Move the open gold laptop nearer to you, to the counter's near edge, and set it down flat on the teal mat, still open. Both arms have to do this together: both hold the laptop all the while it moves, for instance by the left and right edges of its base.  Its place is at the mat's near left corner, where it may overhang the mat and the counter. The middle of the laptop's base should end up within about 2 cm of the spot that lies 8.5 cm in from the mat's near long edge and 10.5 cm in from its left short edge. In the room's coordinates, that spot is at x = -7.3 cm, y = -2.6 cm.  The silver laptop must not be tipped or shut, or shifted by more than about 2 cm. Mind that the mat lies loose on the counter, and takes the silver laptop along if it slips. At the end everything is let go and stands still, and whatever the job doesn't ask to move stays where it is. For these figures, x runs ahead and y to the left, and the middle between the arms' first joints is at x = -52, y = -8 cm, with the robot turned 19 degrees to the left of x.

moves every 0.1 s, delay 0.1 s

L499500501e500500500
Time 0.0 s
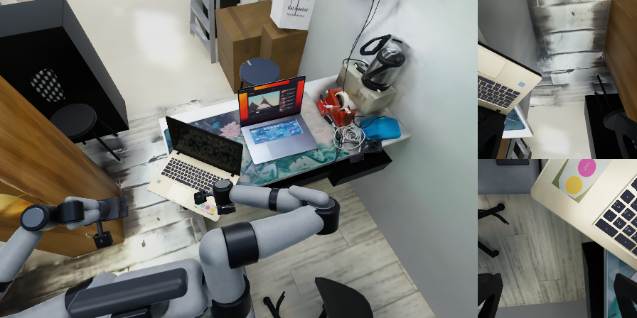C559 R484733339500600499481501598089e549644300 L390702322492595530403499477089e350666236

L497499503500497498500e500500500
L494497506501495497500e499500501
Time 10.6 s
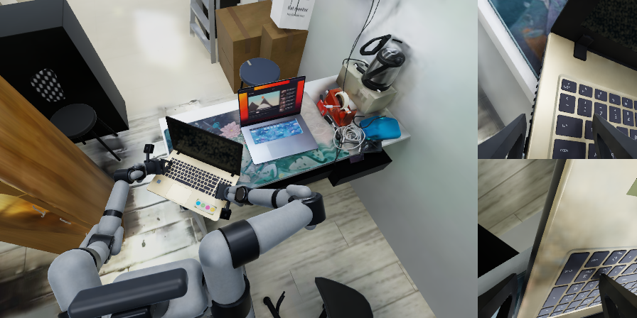C559 R483760361475589538406468511065e543651306 L412757401549563560586457474053e388702290

R485490509503499503500 L519505493498504497500
R484490509503499503500 L519504493498504497500
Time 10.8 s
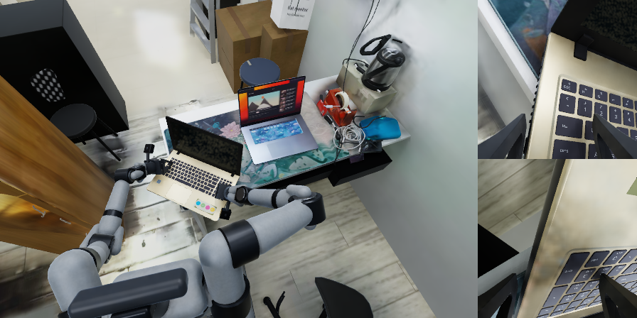C559 R483760362475589539406468511065e543652306 L412757401549564560587457474053e388702291

R481488510503499504500 L522504492498504497500
R479488510503499504500 L525506490497505496500
R477487510504498505500 L526507489496505496500
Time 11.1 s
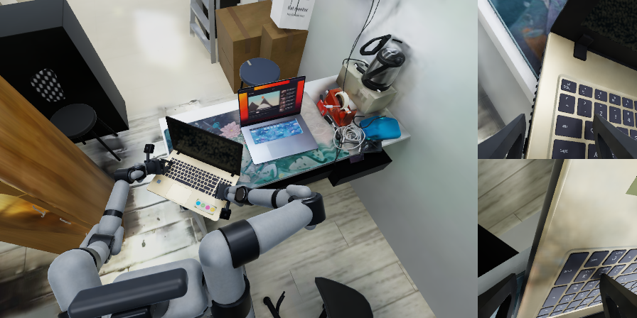C559 R482760362475589539406468511066e543652306 L412757401549564560587457474054e388702291

R476486510504498505500 L528507488496505495500
R474485511504498506500 L530507488496506495500
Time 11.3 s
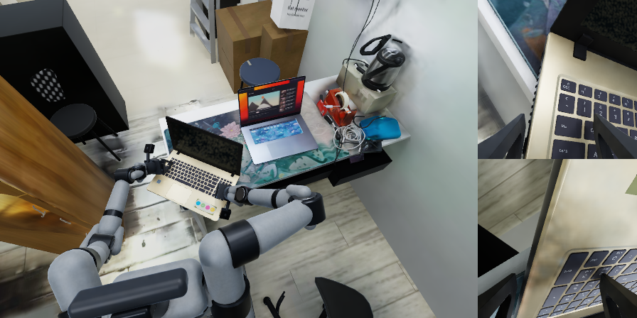C559 R482760362475589539406468511066e543652306 L412757401549564560587458475055e388702291

R473485511504498506500 L531508487496506494500
R472483512505497506495 L531510487496507493495
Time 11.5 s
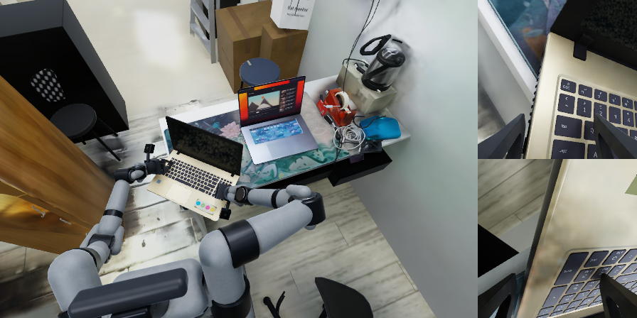C559 R482760362475589539406468511066e543652306 L412757401549564559587458475055e388702291

R471482513505497507495 L531512487495507493495
R471482513505497507495 L532510488496507493495
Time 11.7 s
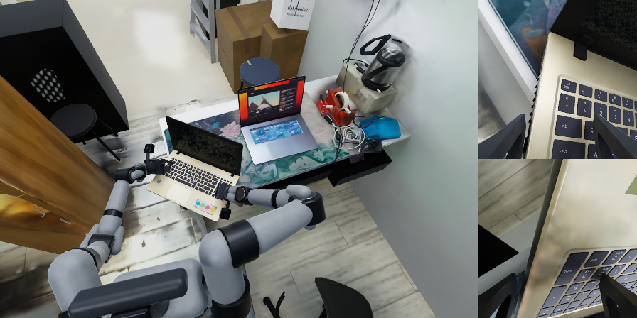C559 R482760362475589539406468511066e543652306 L412757401549564559587457475053e388701291

R470479515506497508506 L534509487496507493493
R472481513505497507500 L534509487496507493495
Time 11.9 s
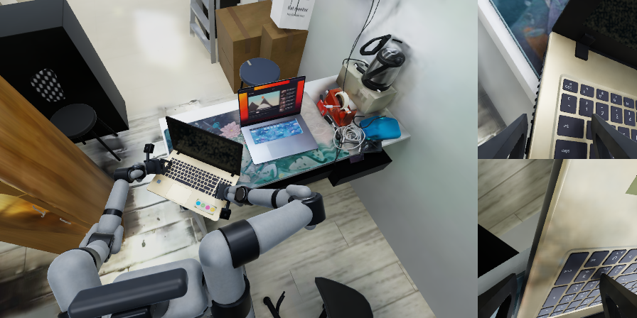C559 R482760362475589539406468511066e543652306 L412757401549564559587457474051e388701291

R472481513505497507500 L534509487496507493493
R472481513505497507500 L535508487497507493493
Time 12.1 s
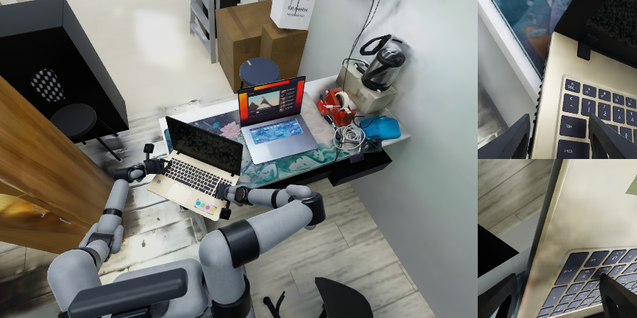C559 R482760362475589539406468511066e543652306 L411757401549565559587457475047e388701291

R472481513505497507500 L535508487497507492493
R472481513505497507500 L536508486496507492493
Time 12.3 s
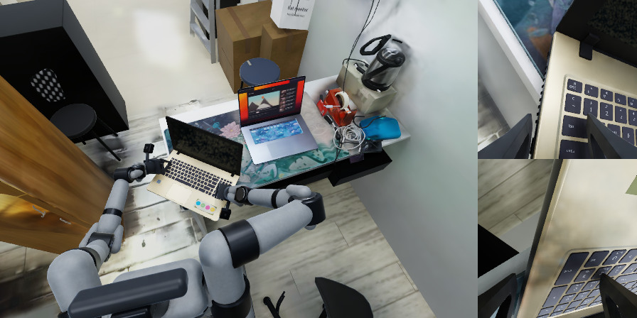C559 R482760362475589539406468511066e543652306 L411758401549565559587458475044e388701292

R472481513505497507500 L537508486496507492493
R472481513505497507500 L537507486496507492493
